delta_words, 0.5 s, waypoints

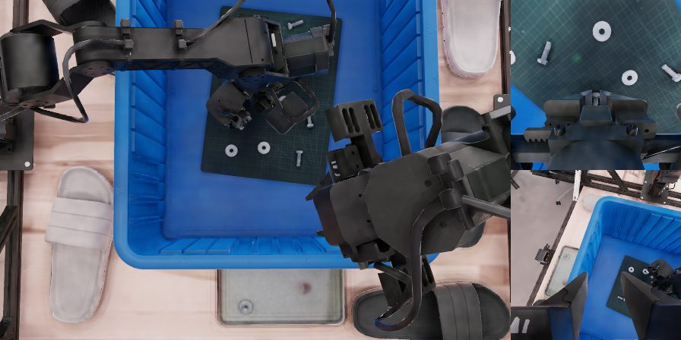R 57 487 -12, -59 78 -20, -30 2 95, 31. L -15 839 192, 3 100 0, 71 -1 -71, 10. Camera 861, -2 100 6, 100 2 0

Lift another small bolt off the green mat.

R right 0 tipaway 0 open 1 L up 33 tipnear 2 ccw 34 close 10
